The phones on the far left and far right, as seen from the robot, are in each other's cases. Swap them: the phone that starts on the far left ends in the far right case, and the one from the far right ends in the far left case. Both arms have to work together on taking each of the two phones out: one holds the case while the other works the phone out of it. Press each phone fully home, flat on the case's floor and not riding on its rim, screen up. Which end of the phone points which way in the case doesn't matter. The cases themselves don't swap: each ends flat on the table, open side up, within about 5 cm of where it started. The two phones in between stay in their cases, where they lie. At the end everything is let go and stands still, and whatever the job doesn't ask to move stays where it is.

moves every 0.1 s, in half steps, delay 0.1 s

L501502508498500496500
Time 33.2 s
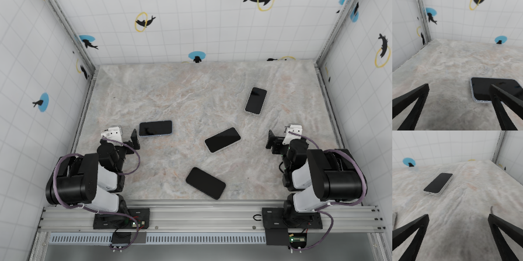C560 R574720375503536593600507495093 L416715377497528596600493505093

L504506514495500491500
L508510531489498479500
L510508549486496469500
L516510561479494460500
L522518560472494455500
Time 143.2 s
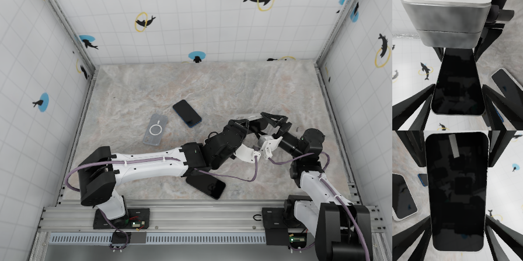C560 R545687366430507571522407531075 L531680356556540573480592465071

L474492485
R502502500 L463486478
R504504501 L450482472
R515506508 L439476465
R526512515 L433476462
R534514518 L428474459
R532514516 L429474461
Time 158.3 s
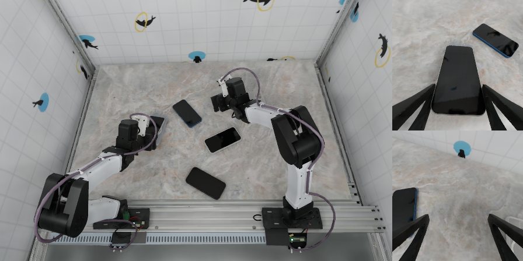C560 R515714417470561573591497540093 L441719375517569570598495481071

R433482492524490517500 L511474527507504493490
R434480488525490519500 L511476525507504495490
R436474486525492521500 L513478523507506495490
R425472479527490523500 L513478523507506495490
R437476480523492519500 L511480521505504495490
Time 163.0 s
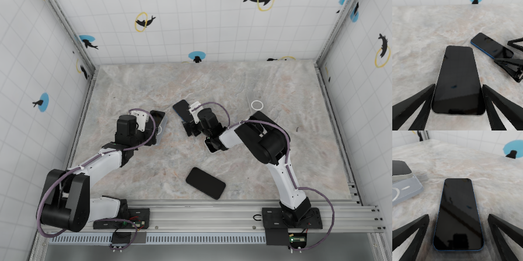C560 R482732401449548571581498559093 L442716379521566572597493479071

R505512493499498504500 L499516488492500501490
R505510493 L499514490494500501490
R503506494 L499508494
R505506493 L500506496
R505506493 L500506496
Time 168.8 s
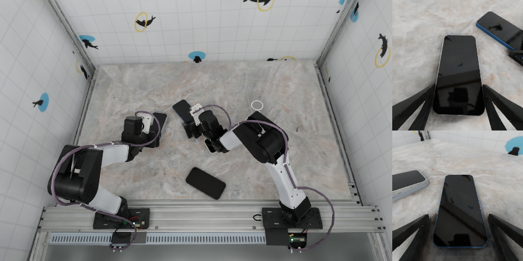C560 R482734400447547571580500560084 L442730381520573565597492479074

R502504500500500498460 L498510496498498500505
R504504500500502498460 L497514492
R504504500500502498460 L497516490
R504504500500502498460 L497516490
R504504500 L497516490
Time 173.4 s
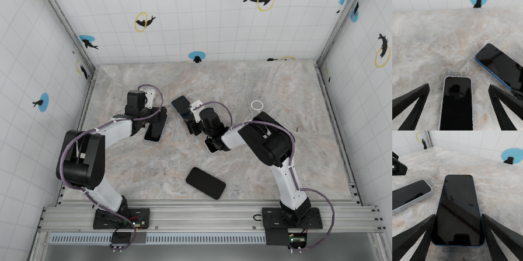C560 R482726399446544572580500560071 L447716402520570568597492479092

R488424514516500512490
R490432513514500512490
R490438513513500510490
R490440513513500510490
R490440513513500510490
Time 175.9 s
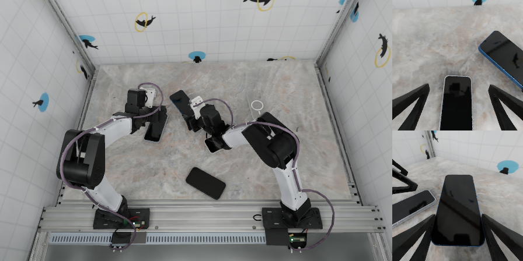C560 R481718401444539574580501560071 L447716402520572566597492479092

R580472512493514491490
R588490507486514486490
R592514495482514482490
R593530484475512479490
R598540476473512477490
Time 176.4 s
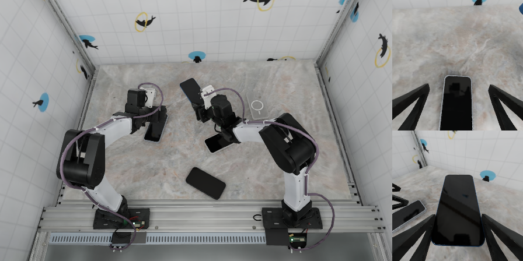C560 R494706405451537579585501553071 L447716402520572566597492479092

R578538480477510479490
R577534474477508481490
R581536468475508481490
R596536462473510479490
R579536468478510483490
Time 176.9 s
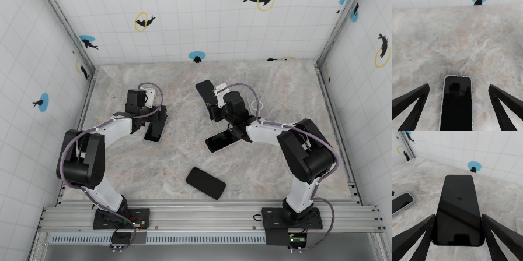C560 R509705402460547579589499546071 L447716402520572566597492479092

R574538463476508483490
R575544454473508481490
R590546448469510480490
R577542456474508483490
R572544451474508483490
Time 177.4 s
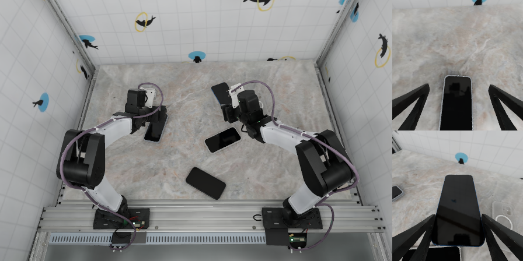C560 R524702398469555578592498538071 L447716402520572566597492479092

R573550441472508483490
R582554431468510484490
R569548443472508485490
R567550439470508486490
R566554431468508486490
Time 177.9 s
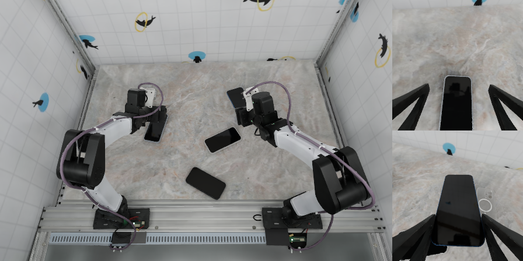C560 R537702392477561576595496531071 L447716402520572566597492479092

R577558420466510486490
R564556432468506488490
R560556428468506488490
R557560422466506488490
R560562416464508488490
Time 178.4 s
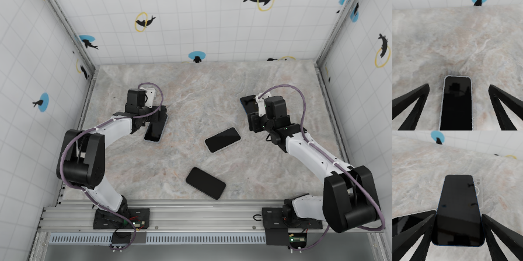C560 R548702383485567572597496524071 L447716402520572566597492479092

R555558423466506488490
R548558432467506490490
R540560437467504492490
R535560441469504494490
R530556446471504494490
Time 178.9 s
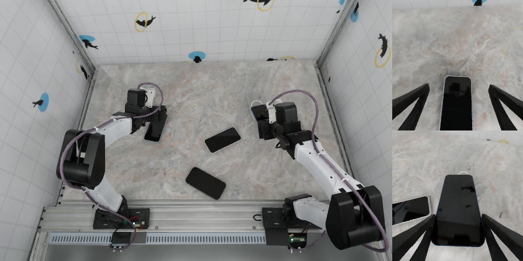C560 R557704375491573568598495518071 L447716402520572566597492479092

R522552451473502493490
R518550466475502495490
R517548476475502497490
R518548482475502497490
R512548486475500497490
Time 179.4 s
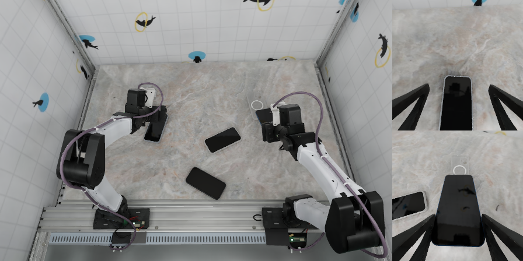C560 R561705373494575566599495515071 L447716402520572566597492479092

R505546489477498497490
R503540490480498499490
R501532490482498498490
R503530490484498498490
R501530490484498498490
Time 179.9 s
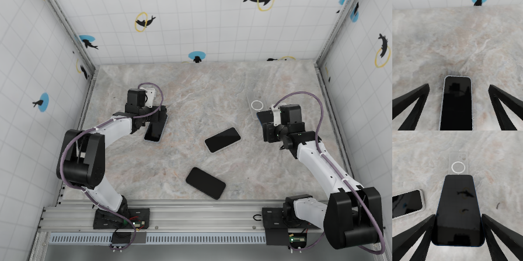C560 R562708373494577563599496515071 L447716402520572566597492479092

R501528490484498498490
R503528490484498498490
R503528490484498498490
R503528490484498498490
R503528490483498496490
R503528490483498496490
R503524490486498498490
R501518490488498498490
R501518490490498497490
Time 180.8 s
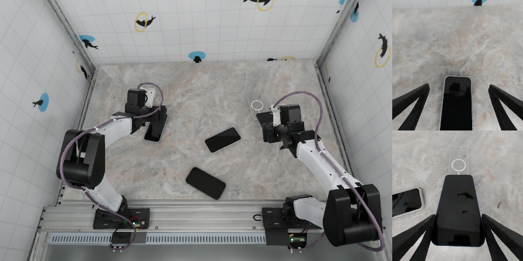C560 R562709372494579561599496515071 L447716402520572566597492479092

R501518490490498497490
R501518490490498497490
R501518490490498497490
R501518490490500497490
R501516490490500497490
R501512492492500499490
R501508496494500499490
R500506498
R500506498
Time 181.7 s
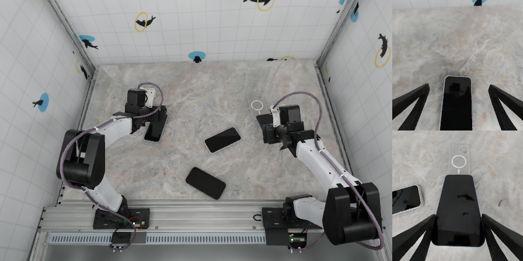C560 R562710372494580559599496515071 L447716402520572566597492479092

R500506496
R500506496
R500506496
R500506496
R500506496
R500504496
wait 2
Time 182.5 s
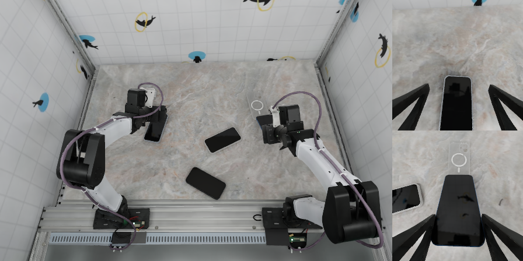C560 R562711371494581558599496516071 L447716402520572566597492479092

hold
hold
R499496512
R499494524504500501490
R494488551508500503490
R489482572513500504490
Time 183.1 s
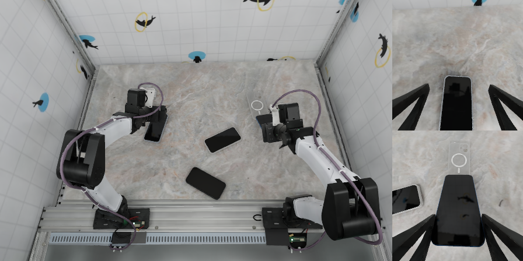C560 R562711373494582557599496516071 L447716402520572566597492479092

R490478568515500504490
R490474580521500505490
R489478588521500505490
R490482584519500506490
R491488592519500508490
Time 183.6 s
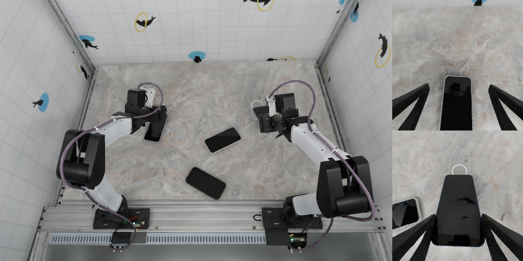C560 R560711384494581558599496516071 L447716402520572566597492479092

R491490590521500507490
R493492586519500508490
R491492576519500506490
R494490565519500506490
R495490559517502506490
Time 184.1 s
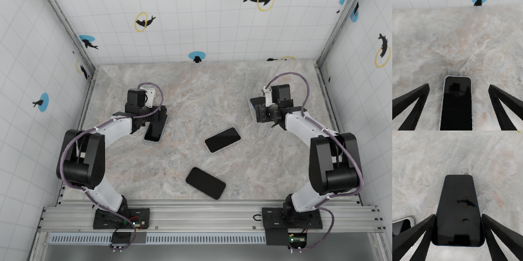C560 R559714397492579561599498516071 L447716402520572566597492479092

R496490553515502506490
R498490547515502504490
R497488539515502504490
R498490534513500504490
R498490536513502504490
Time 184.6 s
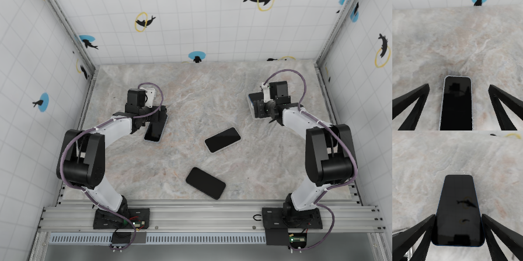C560 R558715402492577563599498516071 L447716402520572566597492479092

R499490538513502504490
R498492536513502504490
R500490530513502504490
R501488526513502504490
R501486522511502505490
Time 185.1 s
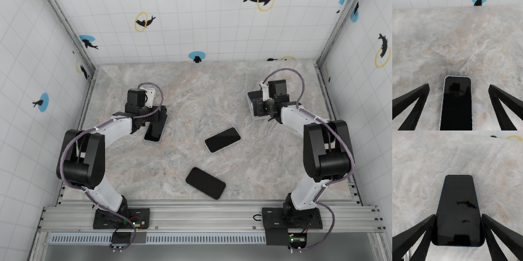C560 R557716405491577564599498516071 L447716402520572566597492479092

R500486520511502505490
R500486520511502505490
R500488518511502505490
R500488518511502505490
R500488518511502505490
R502488518509502505490
R502490518509502505490
R502492516508502503490
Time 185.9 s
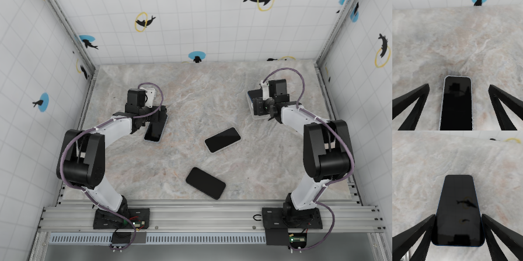C560 R557715406491576565599498516071 L447716402520572566597492479092

R500492514508500503490
R499492512506500503490
R499492512506500503490
R499494510506500503490
R499494512506502503490
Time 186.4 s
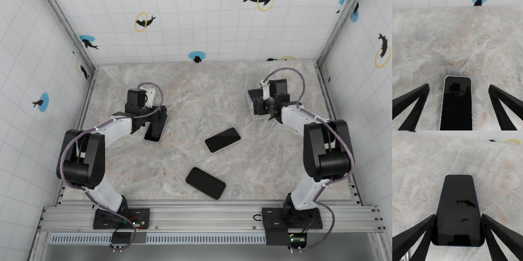C560 R557715407491575566599498516071 L447716402520572566597492479092

R499494512506502503490
R499494510506502503490
R499494510506502503490
R501494510506502503490
R501494510506502503490
R501494510506502503490
R501494510504502503490
R501494510
R501496508
R499496508
R499496508
R499496508
R499496508
R499494508
R499496506
R499494506
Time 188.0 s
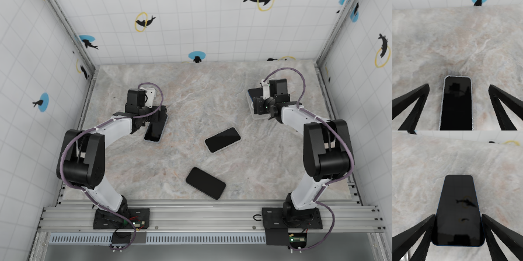C560 R558715407490574566599499516071 L447716402520572566597492479092

R500496504
R500496504
R500496504
R500496504
R500498504
R500496504
R500498504
R500498502
R500500502502500500508
R500504502
R502516500498500498500
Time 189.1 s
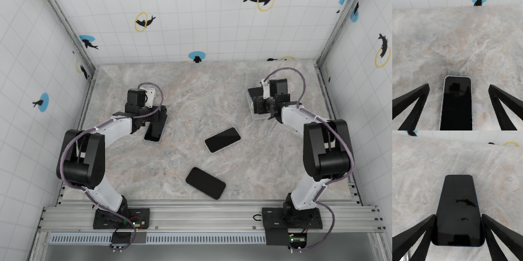C560 R558714408490573567599499515071 L447716402520572566597492479092

R504526498494500499500
R505536493490500499500
R505540493490500499500
R503538496492500499500
R500534500492498499500
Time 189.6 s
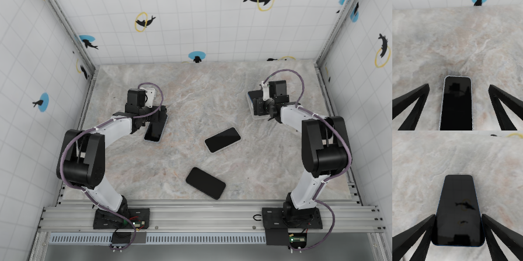C560 R558719408491576564599500515072 L447716402520572566597492479092

R499526508
R498520516500498498500
R498518518
R498522516
R499526510
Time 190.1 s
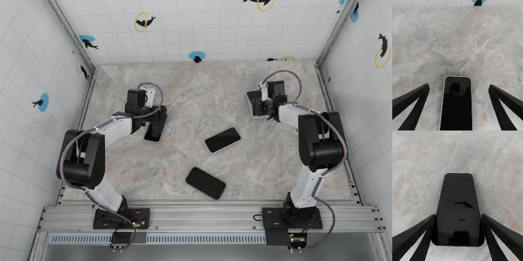C560 R558723410490577563599500515072 L447716402520572566597492479092

R500528504
R500528498
R501530496494500497500
R501532492494500497500
R501534492492500497500
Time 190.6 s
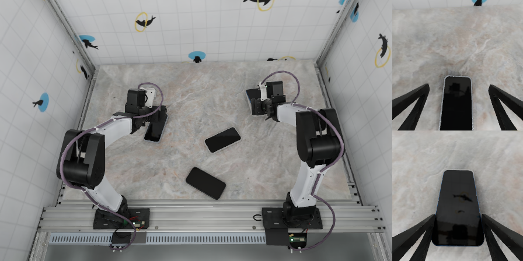C560 R558726413490576564599500515071 L447716402520572566597492479092

R501534490492500497500
R502534488492500497500
R502530488492500497500
R502528486492500497500
R502526486492500497500
